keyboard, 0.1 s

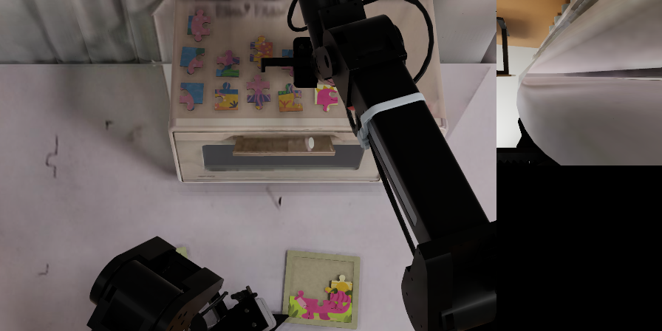R 100 888 537, -2 88 48, -100 -1 -2, 20. L 44 1100 257, 82 37 43, -46 -1 89, 0. Camera 1112, 0 91 41, 100 0 0

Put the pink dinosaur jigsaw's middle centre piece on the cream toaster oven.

R> a1 r12
